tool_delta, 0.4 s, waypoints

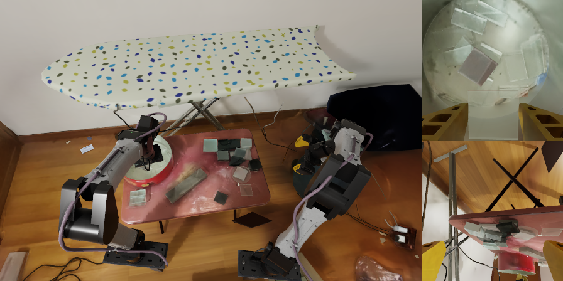R 362 754 451, -45 86 26, -23 17 -96, 94. L -223 762 435, -13 94 30, 94 3 34, 46. Camera 868, 2 82 57, 100 -2 0

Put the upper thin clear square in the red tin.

R500500500500500500500 L523481529499509498496
